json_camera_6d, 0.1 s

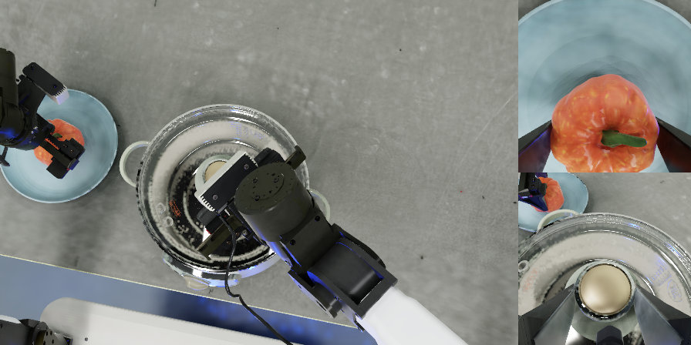R -46 9 625, -52 -34 78, 70 -69 16, 45. L -332 -47 790, 6 13 99, 79 60 -13, 77. Camera 791, 0 -24 -97
{"right": {"position": [-0.046, 0.009, 0.625], "rotation": [-0.487, -0.635, -0.599, 0.703, -0.693, 0.163], "gripper": 0.045}, "left": {"position": [-0.332, -0.047, 0.790], "rotation": [0.613, -0.787, 0.064, 0.788, 0.603, -0.128], "gripper": 0.077}}

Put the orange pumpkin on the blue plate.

{"right": {"position": [-0.046, 0.010, 0.626], "rotation": [-0.486, -0.644, -0.591, 0.707, -0.687, 0.167], "gripper": 0.064}, "left": {"position": [-0.332, -0.047, 0.790], "rotation": [0.613, -0.787, 0.065, 0.787, 0.603, -0.127], "gripper": 0.088}}
